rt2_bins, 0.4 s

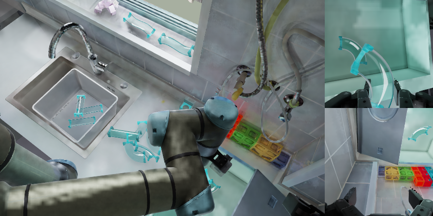R 377 -285 628, 48 -3 -87, 1 100 -3, 88. L 355 -17 398, -27 0 -96, -95 16 27, 39. Camera 166 -47 1156, 39 27 -88, 56 -83 0

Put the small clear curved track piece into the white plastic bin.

0 128 128 128 128 128 128 0 107 98 90 131 138 139 255
